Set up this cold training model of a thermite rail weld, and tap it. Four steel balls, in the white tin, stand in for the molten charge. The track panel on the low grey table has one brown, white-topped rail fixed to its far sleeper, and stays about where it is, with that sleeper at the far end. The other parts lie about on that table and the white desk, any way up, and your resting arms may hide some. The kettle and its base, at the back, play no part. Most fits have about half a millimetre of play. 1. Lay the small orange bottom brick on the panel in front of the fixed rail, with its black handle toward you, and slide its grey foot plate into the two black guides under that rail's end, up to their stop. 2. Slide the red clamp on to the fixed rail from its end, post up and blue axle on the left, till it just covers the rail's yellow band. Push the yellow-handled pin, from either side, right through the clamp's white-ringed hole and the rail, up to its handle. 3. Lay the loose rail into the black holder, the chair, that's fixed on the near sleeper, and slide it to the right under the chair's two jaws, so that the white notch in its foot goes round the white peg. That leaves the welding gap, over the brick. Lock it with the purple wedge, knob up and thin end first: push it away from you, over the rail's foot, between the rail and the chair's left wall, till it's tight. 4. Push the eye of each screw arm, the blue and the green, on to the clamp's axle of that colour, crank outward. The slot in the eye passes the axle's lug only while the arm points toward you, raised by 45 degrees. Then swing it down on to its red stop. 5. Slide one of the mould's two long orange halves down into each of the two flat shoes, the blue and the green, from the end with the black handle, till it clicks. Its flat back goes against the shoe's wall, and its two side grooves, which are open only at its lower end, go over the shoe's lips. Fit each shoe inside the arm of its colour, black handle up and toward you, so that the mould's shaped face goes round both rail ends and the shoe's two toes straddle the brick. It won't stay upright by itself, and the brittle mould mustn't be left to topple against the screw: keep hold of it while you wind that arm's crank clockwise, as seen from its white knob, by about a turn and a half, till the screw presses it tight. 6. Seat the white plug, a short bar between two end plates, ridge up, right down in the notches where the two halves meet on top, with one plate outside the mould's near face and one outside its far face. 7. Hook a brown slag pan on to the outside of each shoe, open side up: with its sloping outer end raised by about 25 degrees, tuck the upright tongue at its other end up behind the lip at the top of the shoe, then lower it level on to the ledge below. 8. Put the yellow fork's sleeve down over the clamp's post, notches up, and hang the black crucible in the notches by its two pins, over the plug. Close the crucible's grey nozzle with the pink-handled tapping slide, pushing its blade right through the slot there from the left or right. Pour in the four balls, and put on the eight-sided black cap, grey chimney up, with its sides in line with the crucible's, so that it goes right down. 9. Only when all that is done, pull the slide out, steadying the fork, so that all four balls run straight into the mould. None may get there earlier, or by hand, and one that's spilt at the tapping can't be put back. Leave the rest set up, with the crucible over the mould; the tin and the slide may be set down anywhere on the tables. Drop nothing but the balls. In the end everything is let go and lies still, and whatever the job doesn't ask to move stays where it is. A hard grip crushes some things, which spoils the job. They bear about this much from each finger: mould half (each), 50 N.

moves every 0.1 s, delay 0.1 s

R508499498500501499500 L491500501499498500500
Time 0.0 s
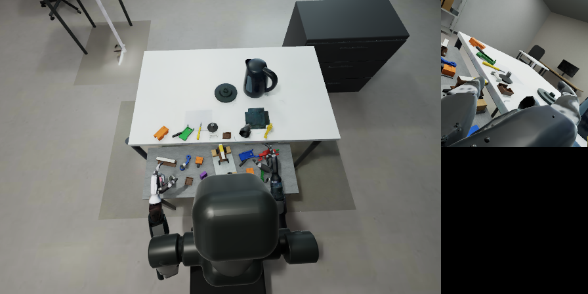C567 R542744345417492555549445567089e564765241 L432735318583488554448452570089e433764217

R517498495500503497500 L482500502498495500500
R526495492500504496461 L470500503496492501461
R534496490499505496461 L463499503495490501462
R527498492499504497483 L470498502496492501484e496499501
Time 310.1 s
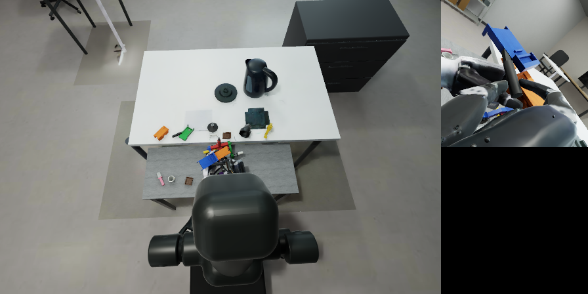C567 R495736328411508544527432568013e558765240 L492742342583468547446479581040e452768242

hold
hold
hold
L500498498
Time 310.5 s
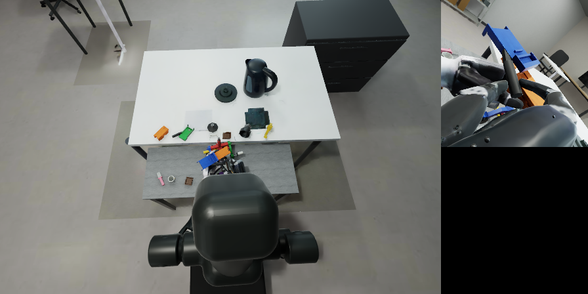C567 R495736328410508544528433568013e558765240 L492742342583468546446479581040e451768242

L499496497500501500490
L499495496
L498494496500502500490
L498495496
L497497496
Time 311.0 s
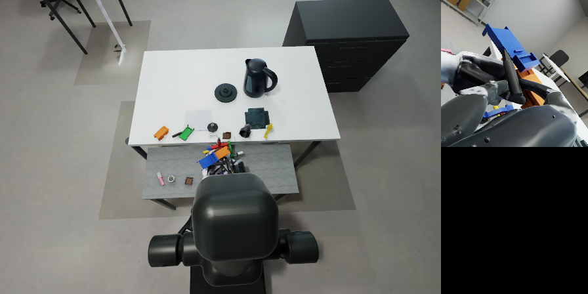C567 R495736328410508544528433569013e558765240 L492740341583468546447479582040e450768242

L497498496
L497498497
L498499498
hold
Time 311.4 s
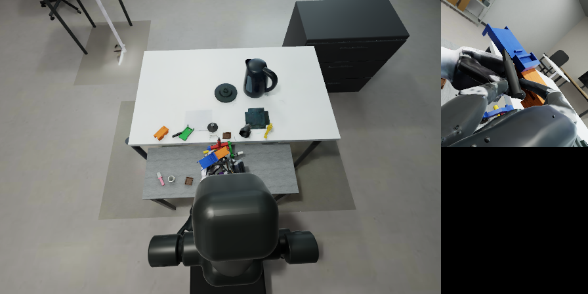C567 R495736328410508544528433569013e558765240 L491739340583468545447479582040e449768241

hold
hold
L500500498
L499500498500499501490
L499499498
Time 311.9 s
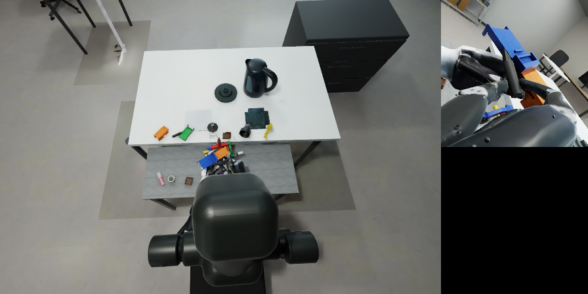C567 R495736328410508544528433569013e558765240 L491739340583468545447479582040e449768241

L498499498
L497499498
L496499498
L496499498
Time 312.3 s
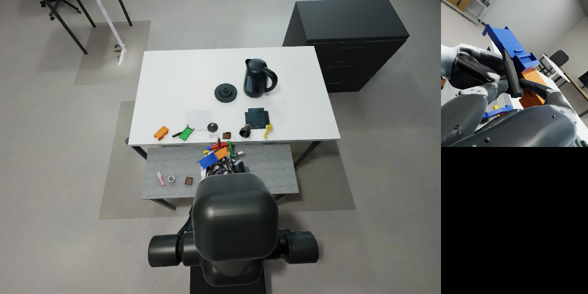C567 R495736328410508544528433569013e558765240 L490738339583468545447479582040e449768240

L496499498
L496499497
L495499497
L495499497
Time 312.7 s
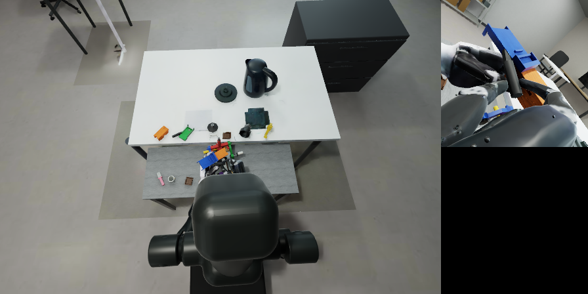C567 R495736328410507543528433568013e558765240 L489738338583468545447478582040e448768239

L495500497
L495500497
L495500497
L497499498
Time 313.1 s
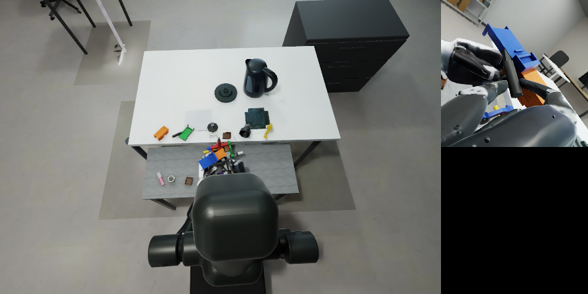C567 R495736328410507544528433569013e558765239 L487738337583468545447478582040e446768238

L499499498
hold
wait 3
L499500500501496499490
L499500500502492498490
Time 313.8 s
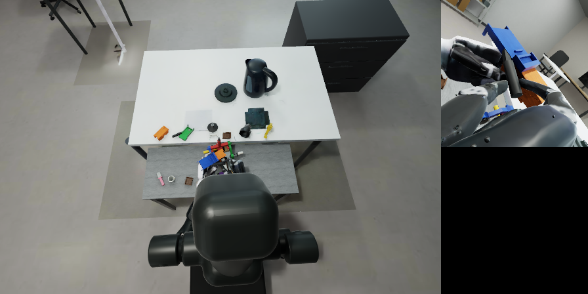C567 R495736328410508544528433569013e558765239 L486738337583469546447478582040e447768237

L498500499502491497490
L498499498502493496490
L495499497501495497490
L492499496501497498490
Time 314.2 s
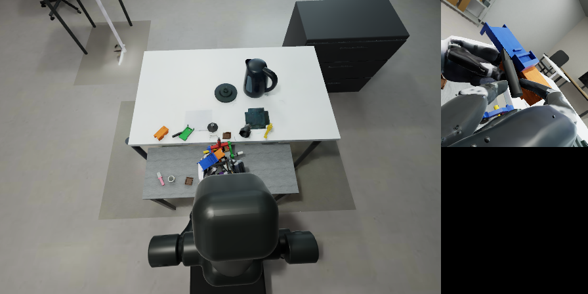C567 R495736328410508544528433569013e558765239 L485738336578466552439477576040e451768236

L491499494
R501499501 L491499494
R503499502 L493498494500500499490
R504500503 L492498494
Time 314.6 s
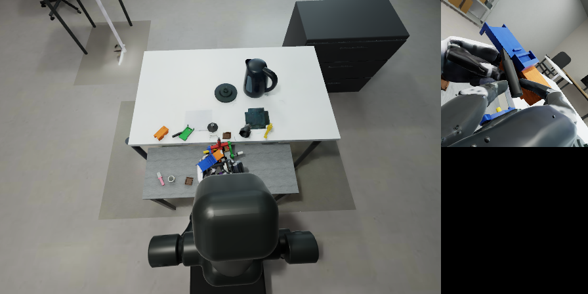C567 R494736327410508542526433569013e558765239 L484738335577465553438478575040e451768234

R505500504 L491498494
R505500504 L490498494
R504500503 L492498496
R505500504 L494498497
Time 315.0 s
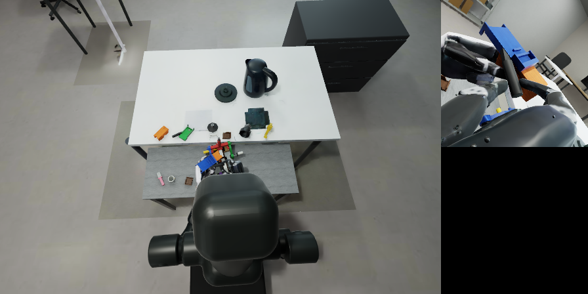C567 R493736327409508542526433569013e558765239 L482738333577465553438478576040e449768232

R505500504 L495498498
R504500503 L496499499
R504500503 L496499499
R503500503 L496499499
R503500502 L496498499
R503500502 L496498499
R503500502 L496499499
R502500502 L497499499
R502500502 L497499499
R502500502 L497499499
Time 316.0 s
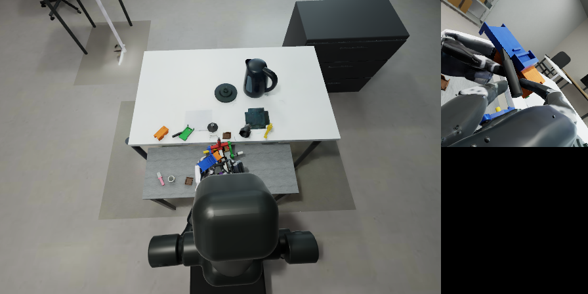C567 R494736327410508543527433569013e558765239 L482738332577465553438478576040e448768232

R502500502 L497499499
R502500501 L497499499
R502500501 L497499499
R502500501 L497499500
L498499500
L498499500
L498499500
L498499500
L498499500
L498499500
L498499500
L498499500
L498500500502496499490
L499500499503493498490
L497501499502493497490
L496501499501494497490
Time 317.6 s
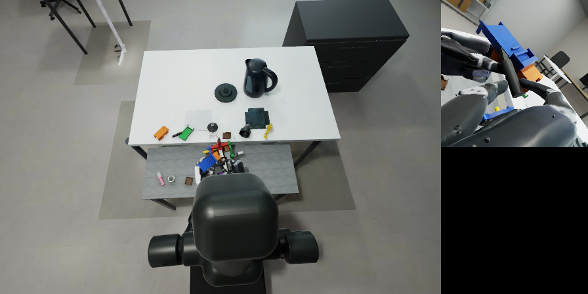C567 R494736328410507543527433569013e558765239 L481738332575463555435476572040e450768231

L494500498501496498490
L492499497501497499490
L493499498
L495499499
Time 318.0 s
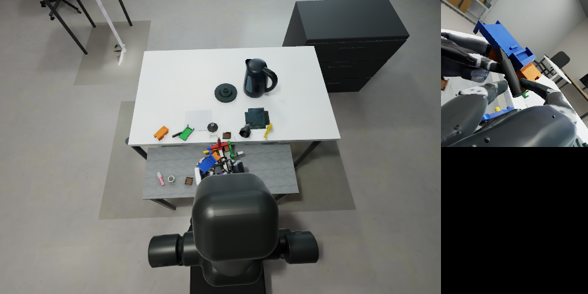C567 R494736327410507543527433569013e558765239 L480738331572461557432476569040e452768230

L495499499
L496499500e495500501
L496499500
L497499501
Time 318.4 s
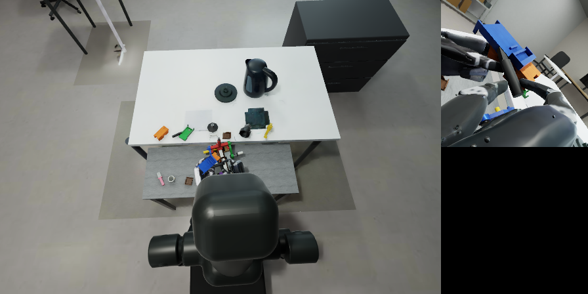C567 R494736327410508543527433569013e558765239 L480738330572461558431476569040e452768230

L497498501
L497498501
L497498501
L498499501
L498499501
L498499502
L498499501
L498499501
L498500501
L498500501
L498500501
L498500501
L498500501
L498501500502497498490
L498502499503494497490
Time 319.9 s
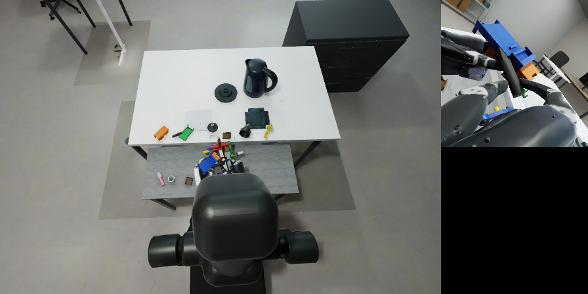C567 R494736328410507543528433569013e558765239 L480737330571460558431476568040e452768230

L497502497502496498490
L495501497
L493500496e489500498
L492500494e487500498
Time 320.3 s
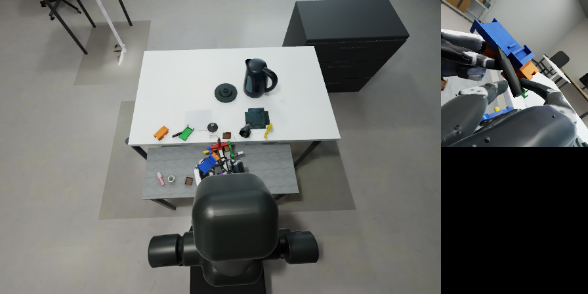C567 R494736328410507543528433569014e558765239 L479737329568457559428475565040e453768230

L492500495
R498500499 L493501496
R497500498 L492501496
R497500498 L492501496
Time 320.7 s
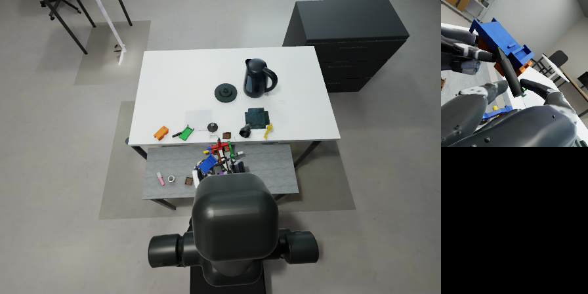C567 R495735328410507544528433568014e557765240 L477737327569457559428475565040e449768228

R499500499 L494501497
L496501499
L497501500
L497501500
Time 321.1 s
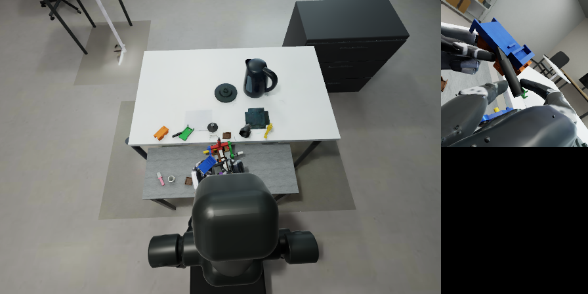C567 R494735328410507543528433569014e557765240 L476737326568457559428475565040e448768227

L497502500
L497502500
L497501500
L497501500
L497501500
L497501500
L497501500
L497502500
L497502500
R501500500 L497501500
R500501500 L497501500
R500501500500500500531 L497501500
R501501500500500500531 L497502500
R501500500500500500519 L498502500
R489501494500496499505 L509502499500503502490
R488500493504492496500 L509502499
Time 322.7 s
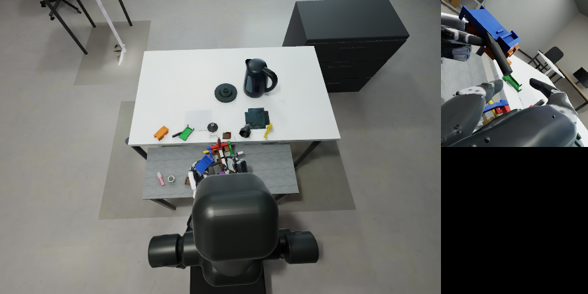C567 R497735330412507547531433567033e558765240 L472737326565456562425476562040e448767227

R491499495508489493500 L507502500
R495499497510489491500 L504501500
R497499499511489491500 L502500500
R497499499511489491500
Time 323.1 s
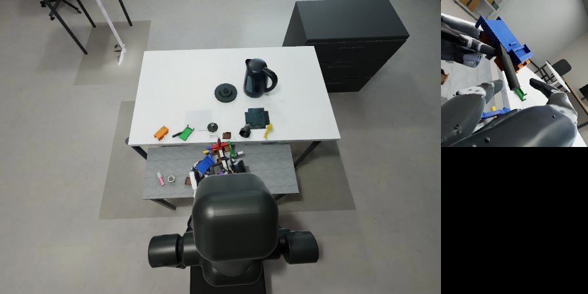C567 R494735328407509537518425564033e564765245 L474738326567457561427476564040e448767227

R497500500510490490500e535491532
R497499500511490490500e536488535
R498498500512489489500
R499499501508493493500
